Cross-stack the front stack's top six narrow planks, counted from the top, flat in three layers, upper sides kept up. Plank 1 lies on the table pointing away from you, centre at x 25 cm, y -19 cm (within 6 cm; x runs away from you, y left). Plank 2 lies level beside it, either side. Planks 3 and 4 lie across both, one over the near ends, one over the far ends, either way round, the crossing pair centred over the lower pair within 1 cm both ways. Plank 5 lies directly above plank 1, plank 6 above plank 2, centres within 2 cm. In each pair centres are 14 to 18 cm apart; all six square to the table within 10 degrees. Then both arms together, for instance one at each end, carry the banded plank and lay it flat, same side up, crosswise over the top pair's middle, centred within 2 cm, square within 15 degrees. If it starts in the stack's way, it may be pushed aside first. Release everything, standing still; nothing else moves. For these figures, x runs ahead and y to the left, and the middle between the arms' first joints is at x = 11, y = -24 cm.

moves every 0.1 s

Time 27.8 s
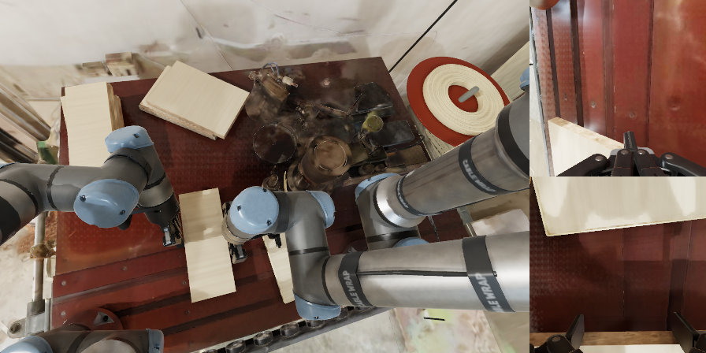C569 R491678271485599497523500403088 L460673264521581446480558579000

R510504484 L520507487
R510505484 L520508487
R511505484 L521508487
R511505484 L521508487
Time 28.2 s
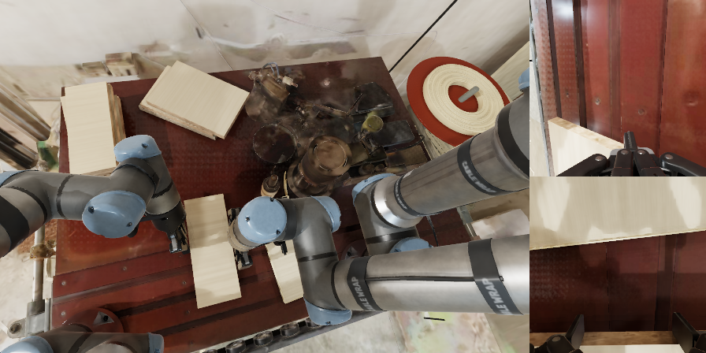C569 R495681267485599497523500403088 L464676260521581446480558579000

R511505484 L521508487
R508507486 L518510489
R506510488 L516513491
R502510491 L513513495
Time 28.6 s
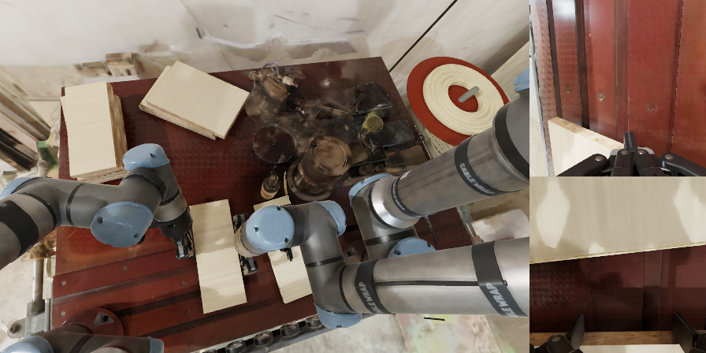C569 R499683264485599497523500403088 L468678256521581446480558579000

R499509494 L510512497
R498507496 L507510499
R497505498 L506507501
R497503499 L504505501
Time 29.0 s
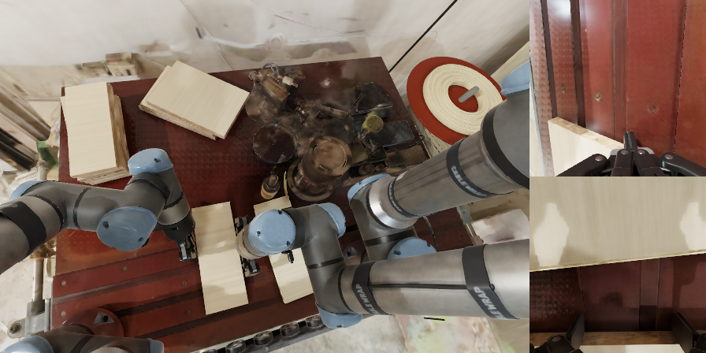C569 R500686263485599497523500403088 L469681256521581446480558579000

R498501499 L503503501
R499501500 L502501500
R500500500500500500500 L500500500500500500500
hold
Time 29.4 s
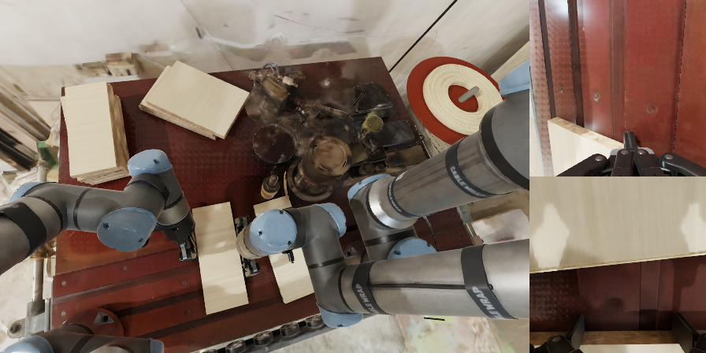C569 R500686263484599497523500403088 L469681256521581446481558579000

hold
R496498499
R492496498
R492496498
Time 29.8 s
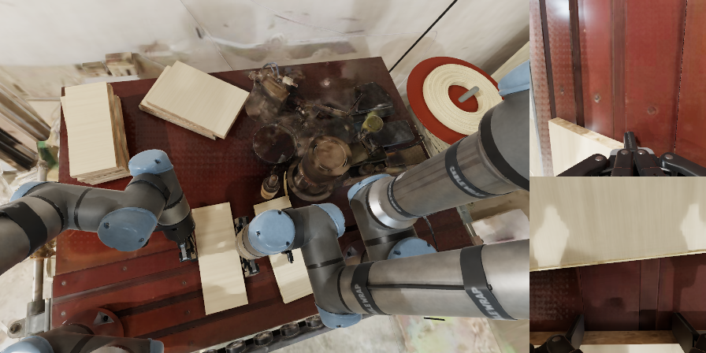C569 R500686263485599497523500403088 L468681255520581446480558579000

R492496498
R493496498
R493496498 L502500501
R494496498 L503500502
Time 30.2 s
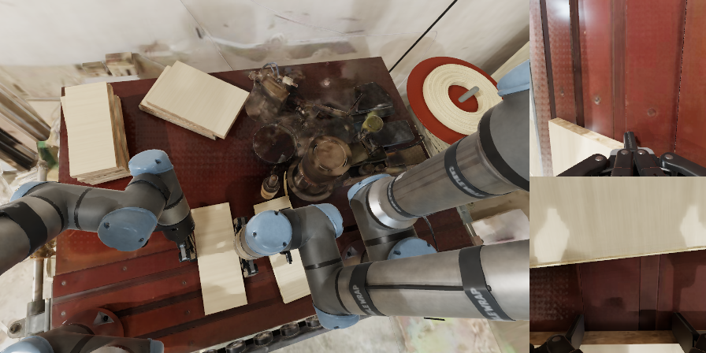C569 R499686263486599497523500403088 L468681255520581445480558579000

R494496498 L503500502
R494496499 L503500502
R496496499 L501499502501499498500
R498495499499500503500 L499498502502499497500
R499491499499500503500 L498494502502499497500
R500488499499500503500 L498490501501499497500
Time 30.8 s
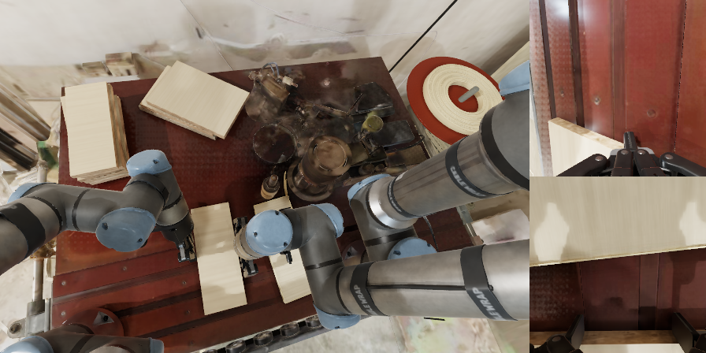C569 R499685263485599497523500403088 L468681255521582446481558579000

R500484499 L498485501
R501481500 L498481500
R502478500 L498478500
R501477500 L498477501
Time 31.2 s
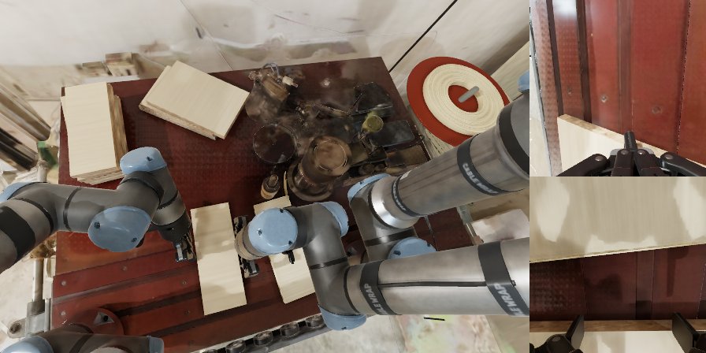C569 R499681263484599496523500403088 L467677255522581446481558579000

R501482500 L499482501
R501488500 L499488501
R500493500 L499493501
R500496500 L499496501
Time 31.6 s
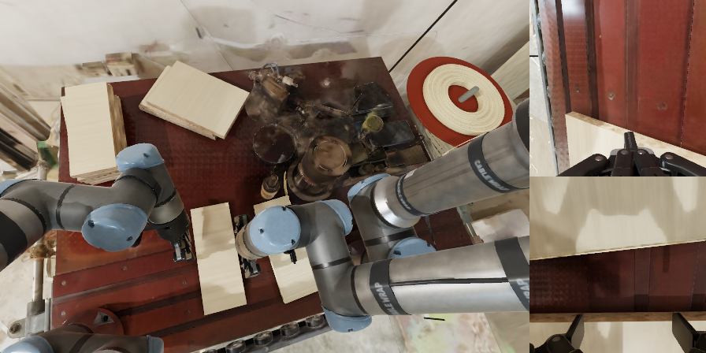C569 R499678263484599496523500403088 L467674255522581446481558579000

R500498500 L499498501
hold
hold
hold
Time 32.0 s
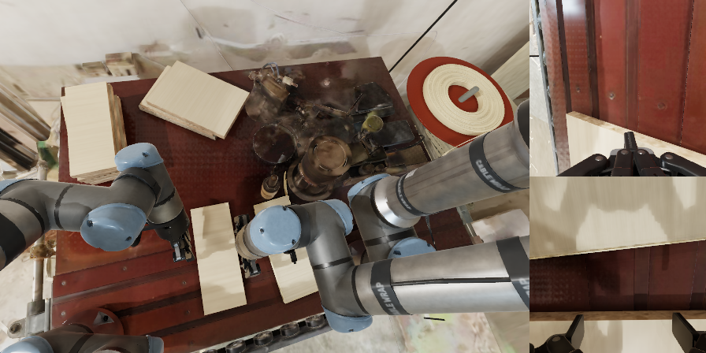C569 R499677263484599496523500403088 L467673255522581446481558579000

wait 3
R497499505 L496498503
R494498509 L492496507
R491496513500499501500 L488495511
R489495515 L485493513
R488495516 L483493515
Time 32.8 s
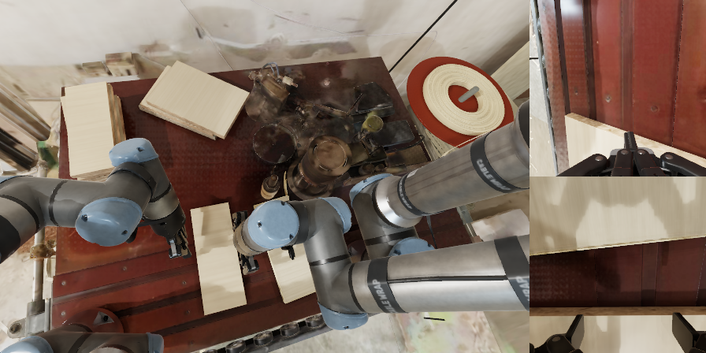C569 R498677265483598496523500403088 L465672257522581446481558580000

R487495517 L483493515500500501500
R487495518 L482492515
R487495517 L483493515
R486494517 L483493515
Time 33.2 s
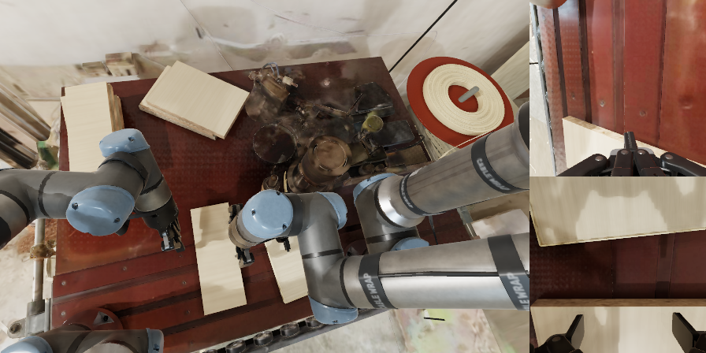C569 R495675269483598496524500403088 L460670261522582447481557580000

R485494517 L483493515
R483494517 L483493515
R483494517 L483494515
R482494517 L482494515
